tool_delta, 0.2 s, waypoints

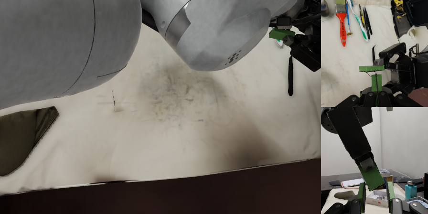R 228 604 425, -95 -28 15, 15 2 99, 35. L 233 583 423, 41 83 37, 91 -37 -16, 0. Camera 841, 2 92 39, 100 -2 0

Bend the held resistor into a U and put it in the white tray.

R493499504499500497499 L500500500500500500499
